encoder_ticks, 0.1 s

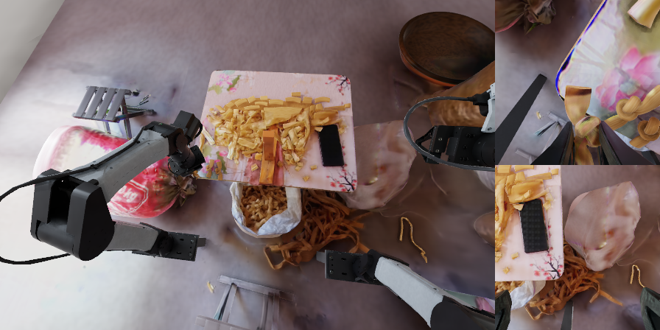R joints -14 76 99 -85 -6 -11, 271 -356 323, 49 -1 -87, -1 -100 1, 98. L joints -13 93 56 -55 0 -48, 251 249 49, -3 0 -100, 57 -82 -2, 21. Camera 55 5 731, 32 9 -94, 11 -99 -5
1894,2912,3178,1086,1980,1918,98,1896,3104,2686,1424,2050,1499,21

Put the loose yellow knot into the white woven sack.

1894,2912,3178,1086,1980,1918,98,1895,3101,2688,1425,2050,1499,17
